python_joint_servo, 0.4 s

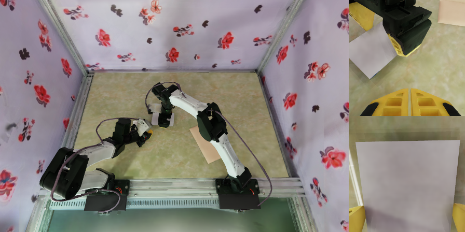R joints 42 139 121 -63 -7 -43, 363 49 41, 2 20 -98, 100 -8 0, 84. L joints -23 73 19 17 26 17, 258 114 78, 49 -68 -55, -81 -59 1, 0. Camera -175 -1 960, 51 -1 -86, -1 -100 0
right.servo_j([0.737, 2.423, 2.109, -1.105, -0.128, -0.757])
right.gripper.move(0.084)
left.servo_j([-0.405, 1.270, 0.325, 0.299, 0.447, 0.304])
left.gripper.move(0.000)

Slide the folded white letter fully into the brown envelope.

right.servo_j([0.735, 2.419, 2.126, -1.124, -0.128, -0.755])
right.gripper.move(0.081)
